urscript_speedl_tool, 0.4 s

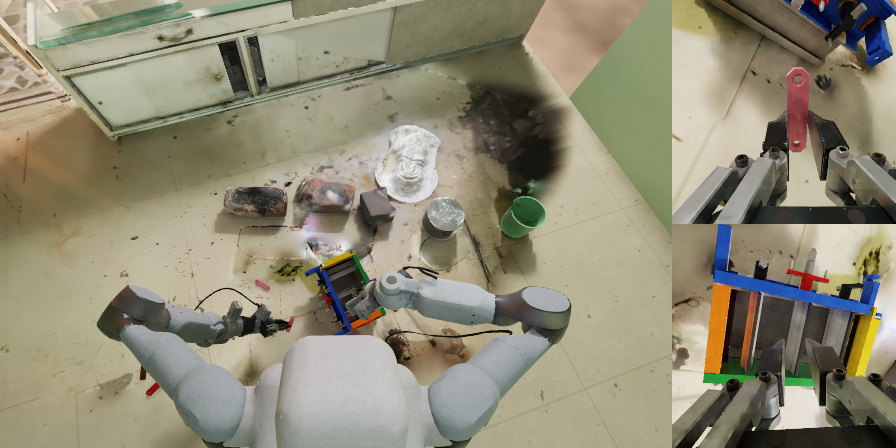R 86 1240 278, -27 95 16, -61 -29 74, 19. L -153 1396 214, 80 59 12, 49 -51 -70, 16. Camera 1509, 2 91 41, 100 -2 0

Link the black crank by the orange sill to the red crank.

speedl(in_tool([0.000, 0.001, 0.000, -0.01, 0.00, 0.00]), a=5) # right
rq_move(206) # right
speedl(in_tool([0.062, 0.059, 0.078, -0.26, 0.58, -0.31]), a=5) # left
rq_move(253) # left
